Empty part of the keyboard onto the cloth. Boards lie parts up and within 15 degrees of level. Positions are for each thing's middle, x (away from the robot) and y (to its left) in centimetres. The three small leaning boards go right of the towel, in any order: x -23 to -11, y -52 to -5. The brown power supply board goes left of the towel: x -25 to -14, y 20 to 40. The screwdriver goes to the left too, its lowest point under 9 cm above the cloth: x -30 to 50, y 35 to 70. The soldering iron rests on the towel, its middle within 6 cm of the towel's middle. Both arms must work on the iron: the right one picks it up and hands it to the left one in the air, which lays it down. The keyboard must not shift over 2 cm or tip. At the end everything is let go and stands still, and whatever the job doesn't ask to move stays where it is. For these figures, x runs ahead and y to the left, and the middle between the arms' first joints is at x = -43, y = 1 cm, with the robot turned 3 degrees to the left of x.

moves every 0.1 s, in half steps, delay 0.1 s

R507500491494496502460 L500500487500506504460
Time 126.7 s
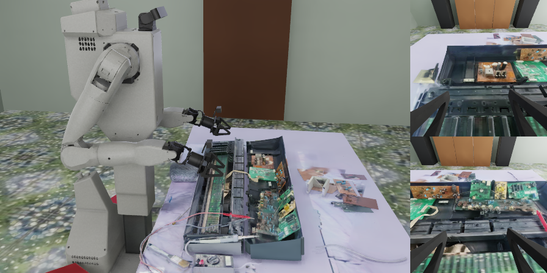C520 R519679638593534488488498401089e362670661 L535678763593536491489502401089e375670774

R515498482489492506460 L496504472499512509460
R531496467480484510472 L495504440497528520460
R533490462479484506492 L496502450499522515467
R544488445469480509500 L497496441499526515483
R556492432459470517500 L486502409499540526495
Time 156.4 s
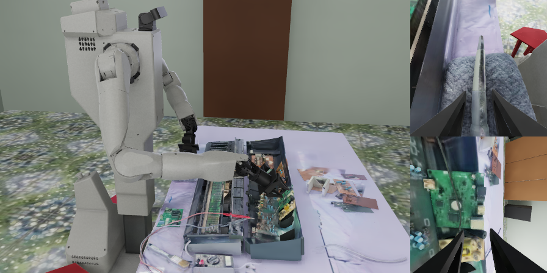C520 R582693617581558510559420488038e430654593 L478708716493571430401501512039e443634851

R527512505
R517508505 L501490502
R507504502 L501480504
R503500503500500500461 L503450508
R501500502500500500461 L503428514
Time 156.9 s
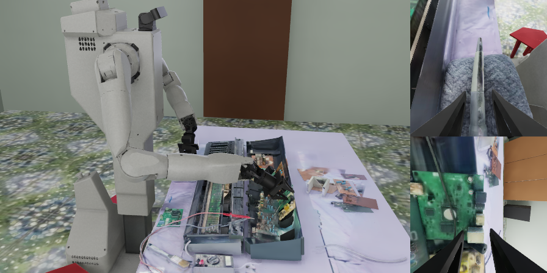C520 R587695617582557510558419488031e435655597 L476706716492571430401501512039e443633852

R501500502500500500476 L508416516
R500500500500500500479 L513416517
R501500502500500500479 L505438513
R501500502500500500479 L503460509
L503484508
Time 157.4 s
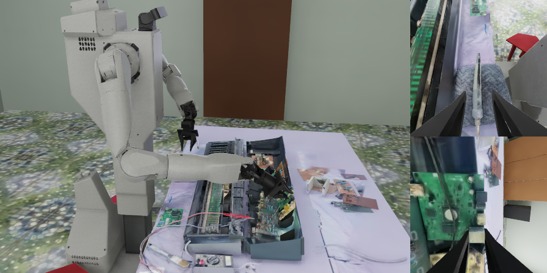C520 R587695617582557510558419488022e435655597 L477688718492571430401501513039e443624856

L504494505
R503490501 L503496503
R506482498 L503496501
R517458494 L503496501
R527438492 L503498501
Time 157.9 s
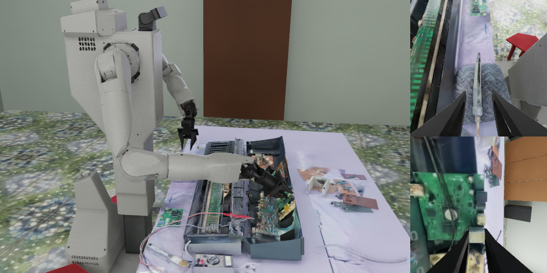C520 R587695618581558510559420489022e435655597 L477688719492571430401501512039e443623857

R531420491
R526410488
R515432488
R505456490
R499482496
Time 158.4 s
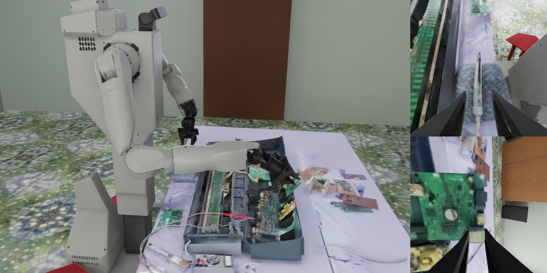C520 R593678617582557510558419489022e440652595 L477687719492571431401501512039e443623857

R497498497
hold
hold
hold
R479502506502500506490 L515498505500500500492
R461504515502500512490 L526498507502500499492
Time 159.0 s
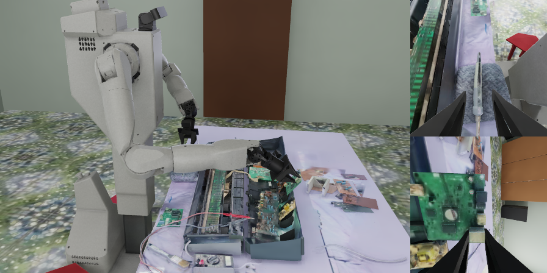C520 R592677616581557510558420489022e439651594 L477687719492571430401501512037e444623857

R413510536501498525490 L564498517504498499495
R378512550502498533490 L593500525
R346512563503496537490 L626500534505498496500
R333520566503496542490 L642498537507500495500
R327522568501496542490 L650494536505498496500
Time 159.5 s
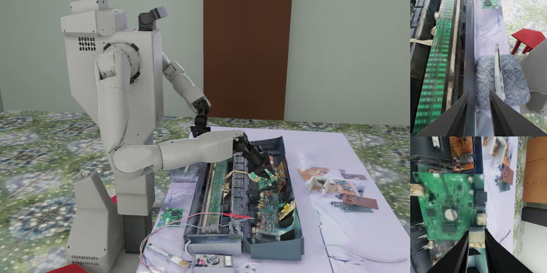C520 R565680628563577513578439487022e429648587 L496687726491574434401500512031e449622856

R331518567502498540490 L653492533504498494500
R332518571503496537490 L651494534505498496500e547526466
R330522571503496537490 L649494532505500496500e550530458
R328526570501496538490 L648496530505498496500
R330524570502496535490 L642500533505500496500
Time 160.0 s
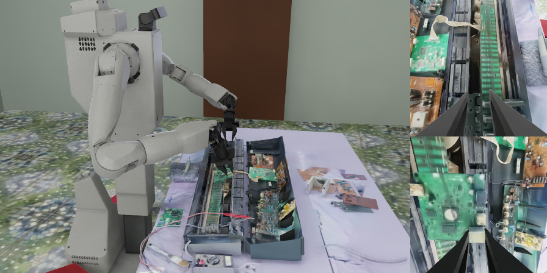C520 R523685646532594516595470488022e415644579 L533684736494577437401502511031e462626848

R333526568502498533490e442502500 L649494532505500496500
R333532568502498533490e440512510 L651492534505498496500
R365566561503498525490 L638496526505498496500
R395594550503498520490 L620500518505500496500
R444608523500500511490 L578522499e546524440
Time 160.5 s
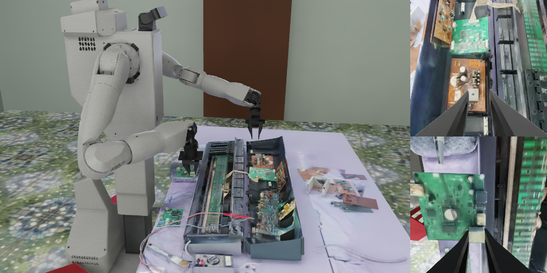C520 R485696663505598518599496490022e402645580 L568683746497581441401504511031e477628837

R476604509e447546554 L548540480e530532444
R496574501e455542551 L508554469
R492552507 L493550469
R487528511504500505490 L492540479
R498510501 L499532485
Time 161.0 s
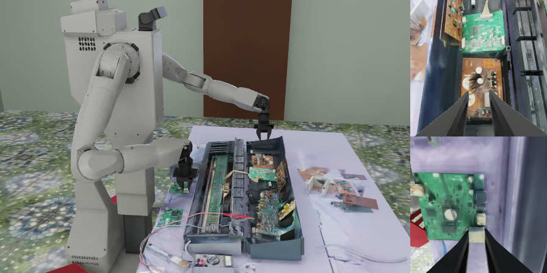C520 R479716665501598518599500490022e392652589 L576690742496581441401504512031e484632827

R506502498500500500516e488512515 L500520494
R502500499500500500516e488510515 L499512498
R498502505502500499514 L497508497
R491502505 L497508497
R496502501 L497508497
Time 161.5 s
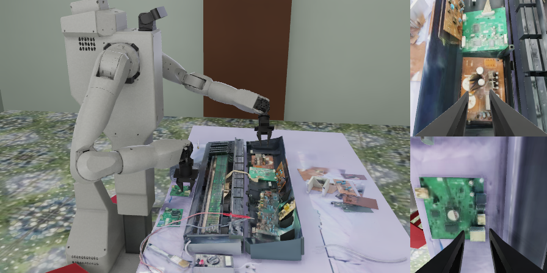C520 R480716665502598518599500490036e391654591 L577693741497581441401504511031e484633826

L497508497
L497508497
R500480500 L497506499
R500462500
R503414497
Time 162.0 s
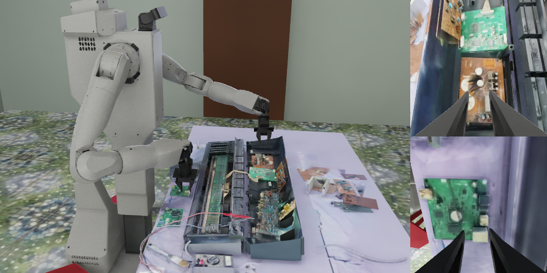C520 R479715665501598519600501490036e391653591 L576694741497581441401504512031e484634825

R512378493500502496500e513484478
R545370473512508481540e485486488
R567388462523516470540
R575446444536522465532
R590488437545526460513
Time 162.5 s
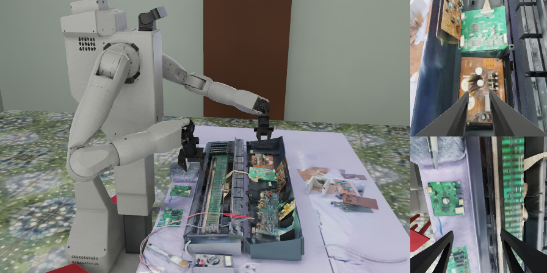C520 R491686658518594528597486482074e389651589 L576694741497581441401504512031e484634825

R600510431547534459505e416562612
R578514439538532471500e443556600
R586508438538534469500e467556602
R568506453530528476500e485544580
R577508448528534479500e507546581
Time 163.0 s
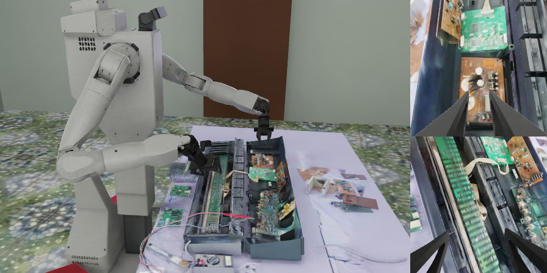C520 R510685644550574545584470455082e377660606 L576694741497581441401504512031e484634825

R561506463522526485500
R576500453525532482500
R560498461520526484500
R578496446522540485500
R557500464517530494500
